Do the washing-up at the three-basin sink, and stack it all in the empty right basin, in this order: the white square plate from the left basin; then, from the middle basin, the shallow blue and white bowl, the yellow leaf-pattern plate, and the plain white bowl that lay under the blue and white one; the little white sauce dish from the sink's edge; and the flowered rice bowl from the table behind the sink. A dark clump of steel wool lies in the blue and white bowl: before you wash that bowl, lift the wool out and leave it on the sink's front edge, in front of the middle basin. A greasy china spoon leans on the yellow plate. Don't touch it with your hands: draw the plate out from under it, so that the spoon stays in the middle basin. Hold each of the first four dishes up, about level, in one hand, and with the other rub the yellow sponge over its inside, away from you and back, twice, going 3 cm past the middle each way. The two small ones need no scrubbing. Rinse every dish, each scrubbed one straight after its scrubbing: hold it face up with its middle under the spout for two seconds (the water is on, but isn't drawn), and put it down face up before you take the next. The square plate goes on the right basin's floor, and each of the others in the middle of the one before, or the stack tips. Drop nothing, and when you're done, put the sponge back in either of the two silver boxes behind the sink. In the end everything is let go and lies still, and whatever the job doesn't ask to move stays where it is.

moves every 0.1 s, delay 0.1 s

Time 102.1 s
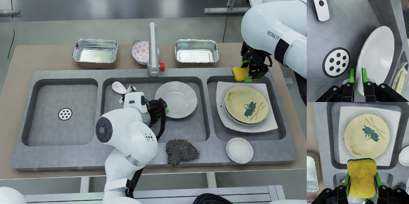C562 R578672365501600490512490401044e598586255 L514717355551568552548427549010e465630217

R475506477497500500490 L500502501500500500492
R475506478497500500490 L500503500500500500492
R476507478497500500490 L500503500500500500492
R476507477497500499490 L500498500
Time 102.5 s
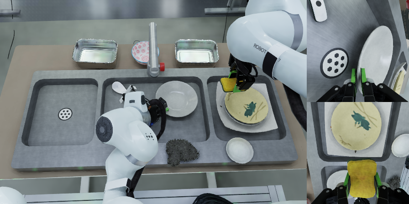C562 R568675356501599486512486402044e597586252 L514717355551568552548427549008e465630217

R475506477497500499490 L499493500
R474506477496500500490 L500482499501501499492
R476506477496501500490 L500475497502501498492
R477506478497501500490 L501472489503505497493
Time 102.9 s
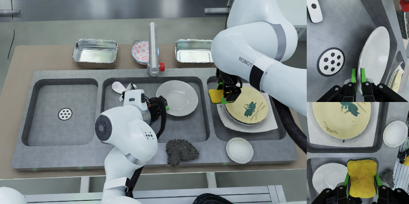C562 R557678346502598481513480403044e597586249 L515712356552567553547426548007e463628216

R475506478497500500490 L501475482502508497493
R475506477497500500490 L502479474502512496493
R476507478497500500490 L502481471502514495493
R477507479497500500490 L503484470502515495493
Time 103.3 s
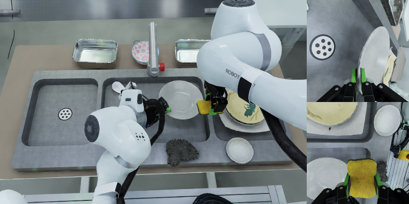C562 R547680337502597476513476404044e596586248 L516703348562563547550422538007e457623210

R479506481497500500490 L501486474502513496493
R485504487 L501488483502509497493
R489503490498500500490 L501491486501507498493
R490503491 L502492488501506498493
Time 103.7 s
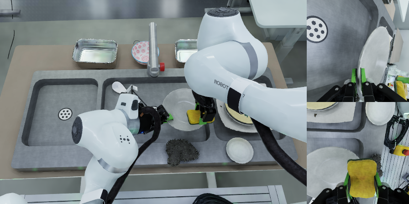C562 R540682330502596473513473405044e595586248 L517698338571559538552419528007e450619206

R490503491 L501493488501506498493
R492502493499500500490 L500494491501505499493
R494502495 L500495493500504499493
R496502496 L501495496
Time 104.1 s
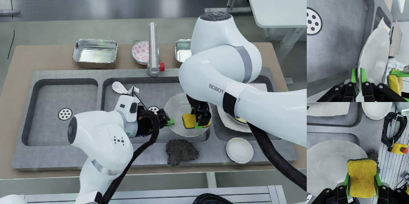C562 R536683327502596471513471405044e595586248 L518696333575558533553418523007e448617204

R496502496499501500490 L500496495501502499493
R495502495 L501496494501503499493
R495502495 L500495493501504498493
R496502496 L500496497500503498493
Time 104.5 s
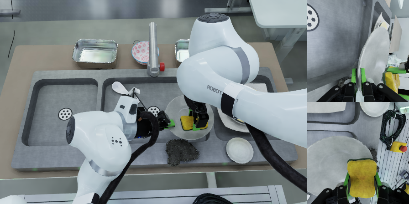C562 R534683326502595470513470405044e595586248 L518695331577557530553418520007e446616203

R498501498 L499498499
hold
hold
hold
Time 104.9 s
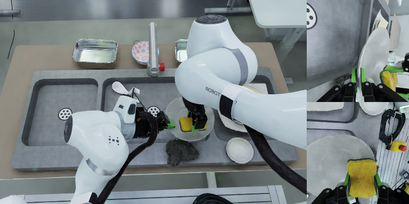C562 R534683325502595470513470405044e595586248 L518694330578556528552417520007e446616203

hold
hold
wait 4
R500515499500499497490
R500530499501499494490
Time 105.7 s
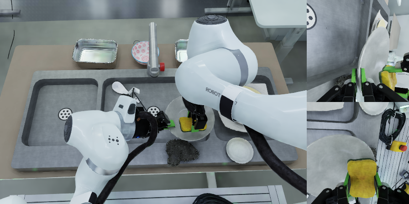C562 R534684325503595470512470405044e595586248 L518694330578556528552417520007e445615204

R499530500502500495490
R499516502
R502504502
R502504504508499499490
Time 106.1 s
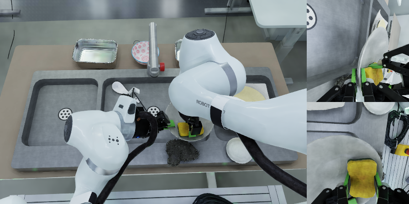C562 R533693324507596472511471405044e594586250 L518694330578556528552417520007e445615204

R501504507516499499490
R501505509521499499490
R502507511521499500490
R502507519520499500490
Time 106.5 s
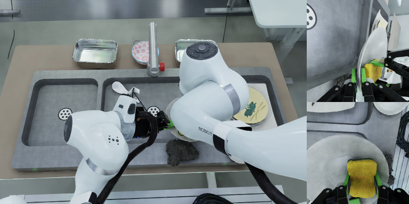C562 R533694328507600494512493401044e595587240 L518694330578556528552417520007e445615204

R502505521520499500490
R501500521520499499490
R502498522520499499490
R502498522520499499490
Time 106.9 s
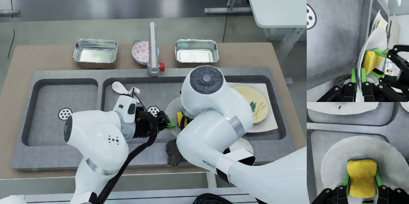C562 R533695336506597523514522404044e595589231 L518694330578556529552417520007e445615204

R502498521520499500490
R502499516508500500490
R502500512495501499490
R500500506483501499490
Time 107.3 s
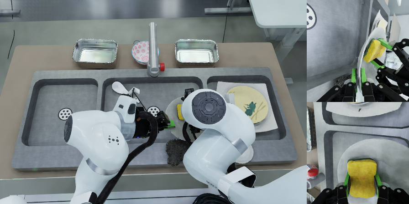C562 R534694343506591541514540409044e593591227 L518694330578556528552417520007e445615204

R498499500480500501490
R499501489479500501490
R499504483479500500490
R499505481479500500490
